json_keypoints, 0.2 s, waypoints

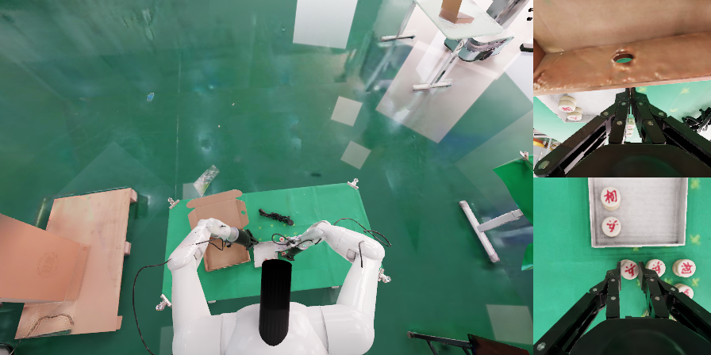R 335 -91 33, 0 34 -94, 100 1 0, 24. L 410 56 25, 1 -45 -89, 100 2 0, 2. Camera 55 0 1442, 48 -2 -88, -7 -100 -2
{"right": {"points": [335.6, -131.5, 146.1, 313.0, -90.9, 33.2, 357.1, -90.5, 33.2]}, "left": {"points": [408.5, 110.1, 132.0, 420.8, 56.3, 24.8, 399.1, 55.9, 24.8]}}

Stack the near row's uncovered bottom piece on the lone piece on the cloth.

{"right": {"points": [333.3, -129.6, 139.7, 312.4, -88.9, 26.9, 352.5, -88.4, 26.8]}, "left": {"points": [408.4, 110.3, 132.1, 419.7, 56.6, 25.0, 399.7, 56.2, 24.9]}}
